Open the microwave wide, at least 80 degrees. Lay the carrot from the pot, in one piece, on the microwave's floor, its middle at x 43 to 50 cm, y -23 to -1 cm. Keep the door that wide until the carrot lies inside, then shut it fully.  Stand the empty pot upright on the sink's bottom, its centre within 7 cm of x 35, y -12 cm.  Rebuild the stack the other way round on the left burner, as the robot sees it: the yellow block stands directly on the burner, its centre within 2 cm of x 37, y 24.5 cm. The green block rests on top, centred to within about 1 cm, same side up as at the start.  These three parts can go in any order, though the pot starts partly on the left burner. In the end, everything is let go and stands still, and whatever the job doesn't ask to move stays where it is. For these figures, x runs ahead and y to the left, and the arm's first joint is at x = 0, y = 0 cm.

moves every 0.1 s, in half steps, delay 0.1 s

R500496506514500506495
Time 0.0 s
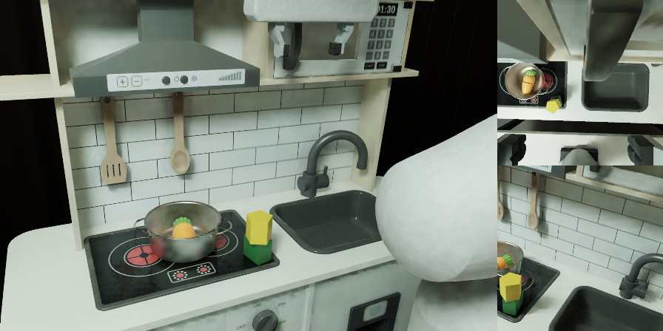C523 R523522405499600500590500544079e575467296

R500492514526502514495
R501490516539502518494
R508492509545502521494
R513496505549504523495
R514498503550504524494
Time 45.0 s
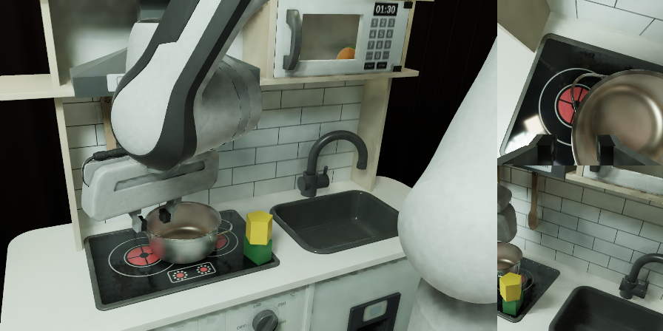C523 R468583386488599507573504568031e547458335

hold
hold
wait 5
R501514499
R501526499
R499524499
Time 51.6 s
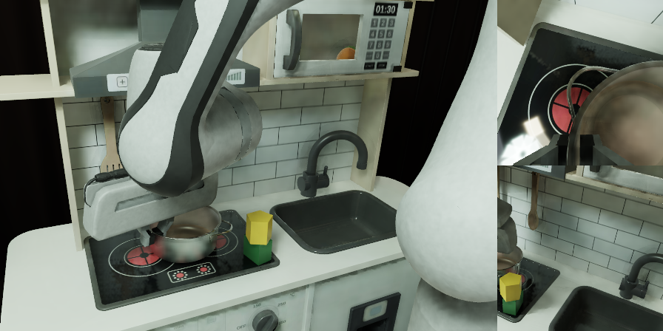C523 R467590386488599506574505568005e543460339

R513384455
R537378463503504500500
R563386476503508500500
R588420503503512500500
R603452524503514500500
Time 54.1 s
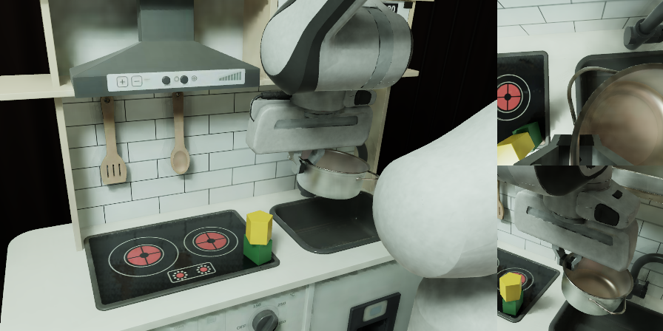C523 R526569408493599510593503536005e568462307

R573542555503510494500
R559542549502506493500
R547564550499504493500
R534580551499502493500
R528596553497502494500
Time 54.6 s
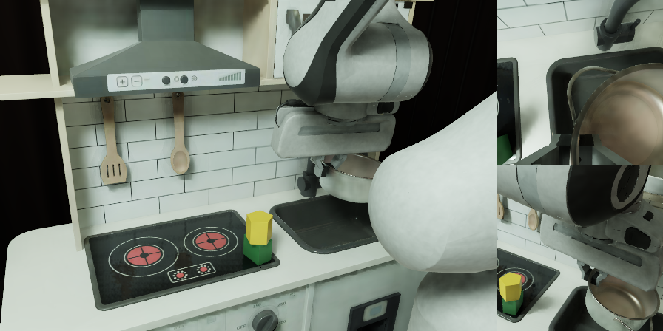C523 R536573414494599513595502530005e565460313

R523586545496500493500
R516592543493500493500
R510594546496498493500
R504592548497498494500
R504592545497498494500
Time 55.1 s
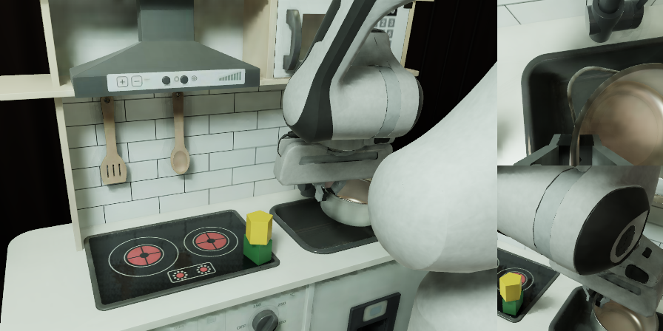C523 R538587418495599513596501528005e560458331

R504586540496498496500
R503576535496496496500
R502564531
R499554528
R499546525
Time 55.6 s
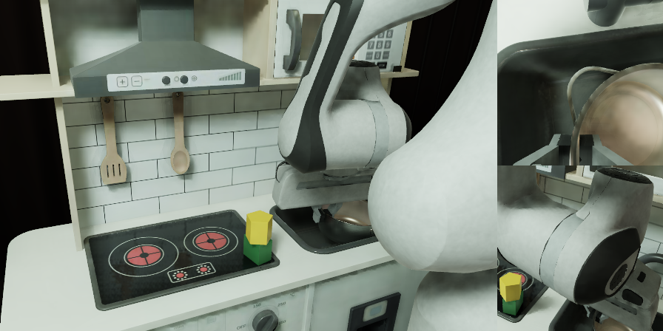C523 R538599420496599512596500529005e555459348

R498540524
R496536523
R495536521
R494538520
R492538518
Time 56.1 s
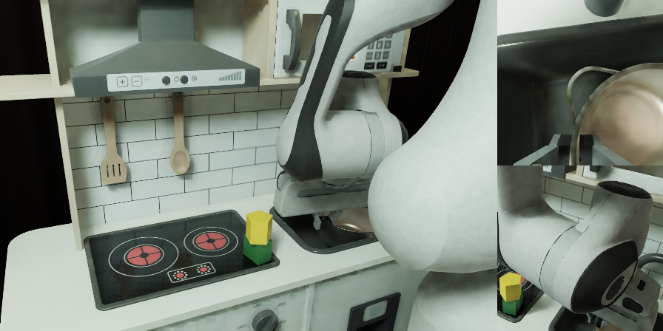C523 R539602421497599513596500529005e553461354

R492534518
R495530518
R498526518499500499522
R498522518499500499522
R498522518499500499516
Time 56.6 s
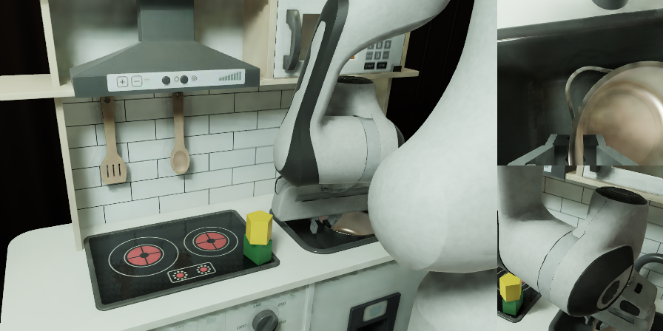C523 R538604421497599512596500529019e552462356

R498522518
R498522516
R498520510
R500514506
R501506501
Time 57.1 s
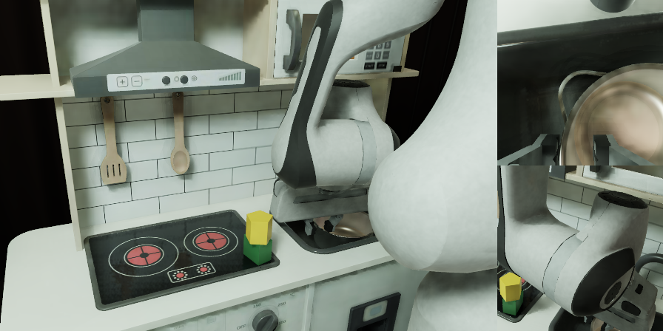C523 R538607423497599512596499529025e551463360

R500498500
R500494497
R500492497
R500492497
R500492497
R500492497
R500492497
R500492497
R500492497
R500492497
R502494496
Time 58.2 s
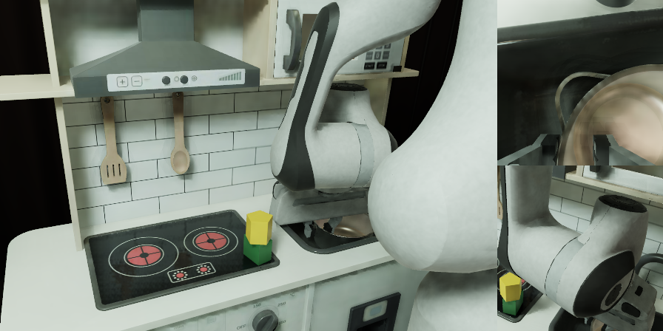C523 R538608424497599512596499529025e551464362

R500496494
R502498493
R503500492
R503500492
R503500494
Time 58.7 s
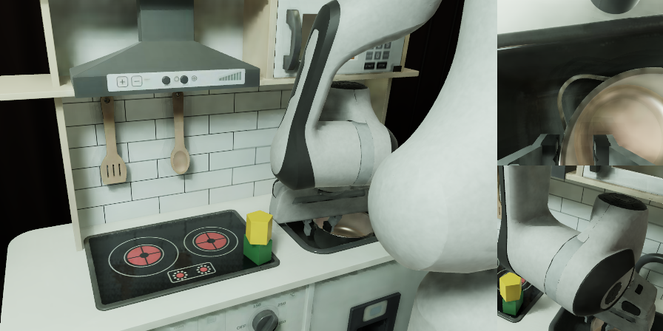C523 R538607424497599512596499529025e551464361

hold
hold
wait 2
R500474497
R500448494
R498406483499500501535
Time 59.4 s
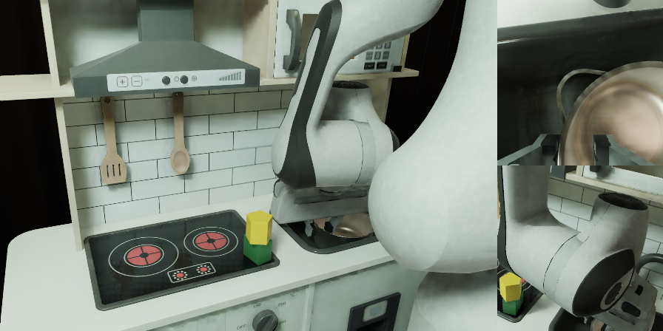C523 R538606423497599511596499529025e552463358

R494374473499500501535
R487354454497502500522
R483346441
R470374433500502497500
R458408429502502496500
